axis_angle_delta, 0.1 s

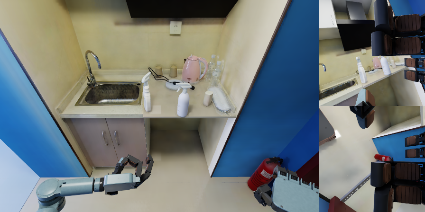R 265 -376 143, 7 -10 -99, -49 86 -12, 85, tips -75 -61 117, -97 -158 118, -74 -171 114, -14 -81 61, 5 -92 52. L 401 109 129, 99 8 9, 7 -98 17, 83, tips -75 66 113, -92 160 115, -68 173 112, -12 82 61, 8 92 53. Base. Camera 58 1 686, 78 0 -63, 0 -100 0

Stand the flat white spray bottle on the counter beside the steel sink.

right position: 0.0 0.0 0.0; rotation: 0.31 -0.59 0.74 0.1; gripper: 8.6; thumb: 0.0 0.0 0.0; index: 0.0 0.0 0.0; ring: 0.0 0.0 0.0; little: 0.0 0.0 0.0
left position: 0.0 0.0 0.0; rotation: 0.40 -0.12 -0.91 0.1; gripper: 8.5; thumb: 0.0 0.0 0.0; index: 0.0 0.0 0.0; middle: 0.0 0.0 0.0; ring: 0.0 0.0 0.0
base: 0.9 -0.3 0.2
